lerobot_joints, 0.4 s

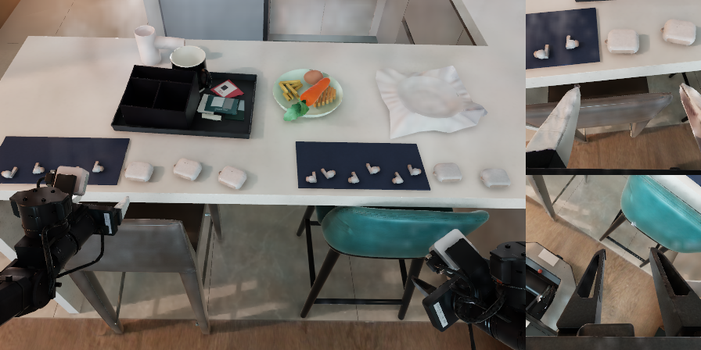R joints 11 78 -63 30 11 -24, 279 -242 163, 67 32 -67, 57 -80 19, 39. L joints 1 98 -46 -21 -3 1, 413 333 117, 89 -3 -45, -3 -100 0, 86. Camera 5 15 751, 61 2 -79, 6 -100 2
{"right_j1.pos": 10.8, "right_j2.pos": 77.7, "right_j3.pos": -62.6, "right_j4.pos": 29.6, "right_j5.pos": 11.3, "right_j6.pos": -23.7, "right_grip.pos": 39, "left_j1.pos": 1.4, "left_j2.pos": 97.8, "left_j3.pos": -45.8, "left_j4.pos": -21.4, "left_j5.pos": -2.6, "left_j6.pos": 0.6, "left_grip.pos": 85}

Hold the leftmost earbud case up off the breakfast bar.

{"right_j1.pos": 14.0, "right_j2.pos": 91.3, "right_j3.pos": -76.0, "right_j4.pos": 37.0, "right_j5.pos": 14.7, "right_j6.pos": -29.9, "right_grip.pos": 25, "left_j1.pos": 1.3, "left_j2.pos": 111.2, "left_j3.pos": -59.3, "left_j4.pos": -17.0, "left_j5.pos": -3.5, "left_j6.pos": 1.7, "left_grip.pos": 80}
